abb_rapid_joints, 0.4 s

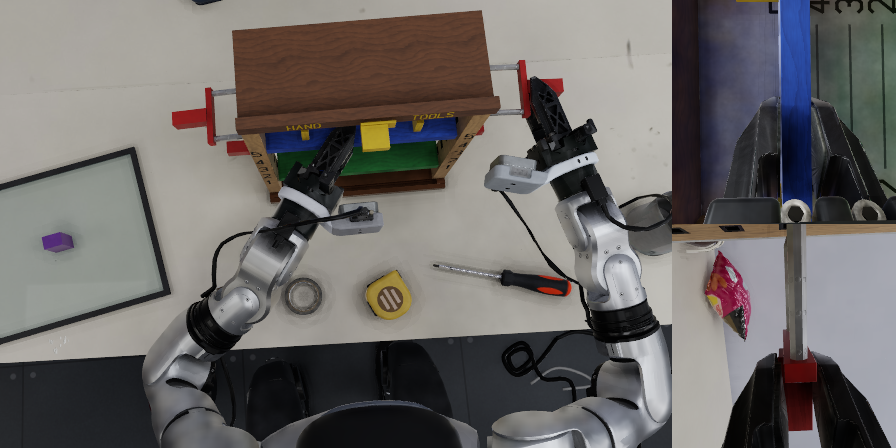R joints -22 -54 1 -10 -32 -2 12, 383 -219 199, 96 27 0, 0 0 100, 16. L joints -41 31 -31 -27 58 20 -30, 351 -5 199, 82 -57 -1, 0 1 -100, 13. Camera 138 26 831, 17 -1 -99, -8 -100 0
T_ROB_R: MoveAbsJ [-21.5,-53.6,0.8,-9.5,-31.7,-2.4,11.9], vmax, fine, tool0;
T_ROB_R: g_MoveTo 15.7;
T_ROB_L: MoveAbsJ [-40.7,31.1,-31.3,-26.8,57.6,19.6,-30.5], vmax, fine, tool0;
T_ROB_L: g_MoveTo 12.9;

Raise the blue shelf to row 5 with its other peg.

T_ROB_R: MoveAbsJ [-21.9,-53.8,1.3,-9.7,-31.5,-4.1,12.0], vmax, fine, tool0;
T_ROB_R: g_MoveTo 0.0;
T_ROB_L: MoveAbsJ [-40.8,31.1,-31.3,-26.8,57.5,19.6,-30.5], vmax, fine, tool0;
T_ROB_L: g_MoveTo 0.0;
